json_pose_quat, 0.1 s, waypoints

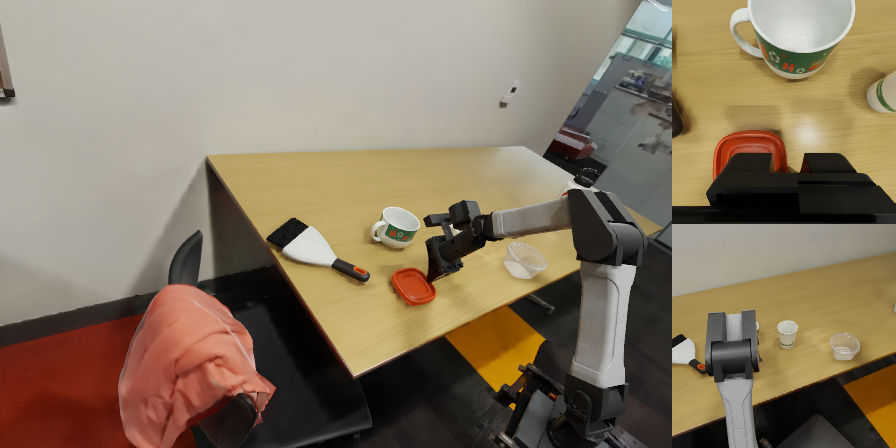R 391 -222 36, 42 -16 -89, -34 -94 1, 6. Camera 211 638 656, 44 -71 -56, -71 -65 28
{"arm": {"position": [0.391, -0.222, 0.036], "rotation": [0.046, 0.959, -0.165, 0.226], "gripper": 0.006}}

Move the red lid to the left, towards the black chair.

{"arm": {"position": [0.381, -0.214, 0.022], "rotation": [0.035, 0.964, -0.156, 0.214], "gripper": 0.000}}
